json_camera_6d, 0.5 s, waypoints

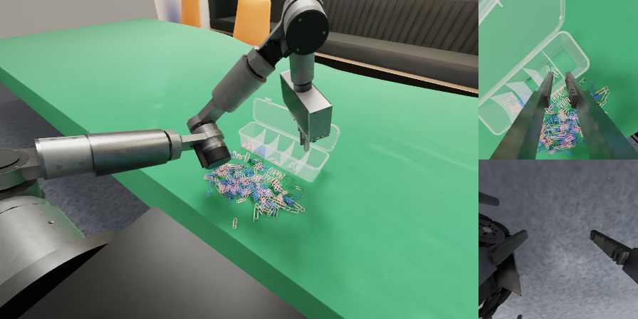R 366 832 488, 10 71 70, 84 31 -44, 92. L 173 -40 548, 26 61 75, 20 72 -66, 18. Base. Head 35 42. Camera 447, 0 -74 -67
{"right": {"position": [0.366, 0.832, 0.488], "rotation": [0.527, -0.636, 0.564, 0.844, 0.313, -0.435], "gripper": 0.092}, "left": {"position": [0.173, -0.040, 0.548], "rotation": [0.944, -0.324, -0.062, 0.204, 0.721, -0.662], "gripper": 0.018}, "base": [0.000, 0.000, 0.000], "head": [0.612, 0.732]}

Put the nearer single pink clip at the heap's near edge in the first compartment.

{"right": {"position": [0.366, 0.832, 0.488], "rotation": [0.527, -0.636, 0.564, 0.844, 0.313, -0.435], "gripper": 0.092}, "left": {"position": [0.126, 0.037, 0.496], "rotation": [0.695, 0.377, -0.612, -0.673, 0.641, -0.369], "gripper": 0.018}, "base": [0.000, 0.000, 0.000], "head": [0.610, 0.731]}
